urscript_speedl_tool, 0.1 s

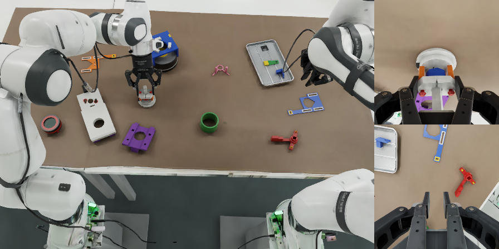R 410 785 555, 1 100 1, 38 0 -92, 24. L -146 985 627, 4 87 -50, 100 -1 5, 58. Camera 1031, 2 90 44, 100 -2 0

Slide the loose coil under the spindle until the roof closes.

speedl(in_tool([0.000, 0.000, 0.000, 0.00, 0.00, 0.00]), a=5) # right
rq_move(185) # right
speedl(in_tool([-0.006, -0.012, -0.010, -0.26, 0.01, -0.40]), a=5) # left
rq_move(205) # left
